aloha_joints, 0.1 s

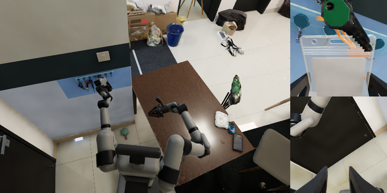R joints -18 43 -22 -109 35 43 -81, 396 -38 301, -30 92 -25, 80 10 -59, 26. L joints -4 6 18 -103 30 28 12, 635 350 311, 94 24 -22, 31 -88 36, 66. Camera -199 -30 1406, 56 3 -83, 8 -100 2
[-0.077, 0.098, 0.308, -1.800, 0.526, 0.495, 0.201, 0.74, -0.318, 0.743, -0.382, -1.902, 0.618, 0.756, -1.410, 0.29]

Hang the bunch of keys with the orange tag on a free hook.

[-0.079, 0.101, 0.308, -1.796, 0.525, 0.498, 0.198, 0.62, -0.318, 0.743, -0.383, -1.902, 0.619, 0.755, -1.410, 0.30]
